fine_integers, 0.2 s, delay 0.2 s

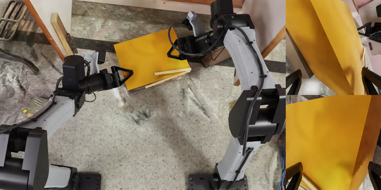R 428 -121 177, 17 61 -77, 46 -74 -49, 98. L 359 81 135, 46 -79 -40, -24 -55 80, 98. Camera -5 2 872, 36 1 -93, 1 -100 -1
42840,-12109,17662,-24422,-5280,-4185,9820,35875,8105,13527,20435,281,6598,9774

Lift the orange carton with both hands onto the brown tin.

42853,-12018,17433,-24333,-5229,-4018,9820,36287,8328,13947,20433,268,6995,9781
